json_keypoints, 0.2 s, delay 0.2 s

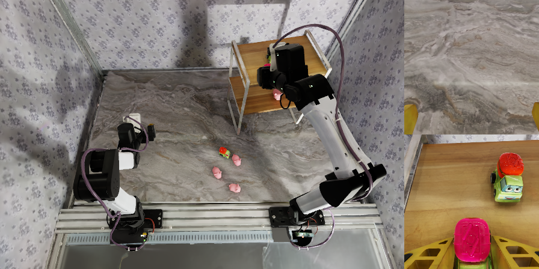R 401 -178 357, 80 11 -59, 14 -99 0, 30. L 381 325 61, 87 4 -49, 4 -100 -2, 93. Camera -149 33 951, 48 1 -88, -1 -100 -2
{"right": {"points": [304.6, -191.1, 427.4, 397.4, -152.9, 356.9, 404.2, -202.8, 356.8]}, "left": {"points": [276.0, 319.7, 119.0, 383.0, 268.4, 59.7, 378.4, 381.3, 61.4]}}

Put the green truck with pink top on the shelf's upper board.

{"right": {"points": [319.3, -189.8, 423.3, 413.5, -164.4, 352.6, 416.7, -184.1, 352.6]}, "left": {"points": [276.0, 319.8, 118.9, 382.9, 268.4, 59.7, 378.5, 381.3, 61.4]}}
